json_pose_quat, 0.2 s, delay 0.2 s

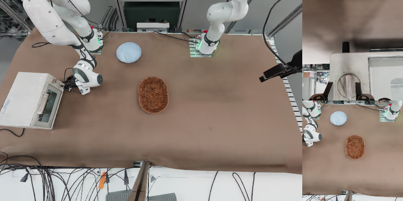R 433 -131 87, -5 -94 -33, 100 -6 4, 32. Camera 843 543 923, -32 -1 -95, 0 100 0
{"arm": {"position": [0.433, -0.131, 0.087], "rotation": [0.408, 0.601, 0.550, -0.411], "gripper": 0.032}}

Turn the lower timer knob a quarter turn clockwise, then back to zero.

{"arm": {"position": [0.436, -0.147, 0.077], "rotation": [0.399, 0.589, 0.561, -0.423], "gripper": 0.000}}
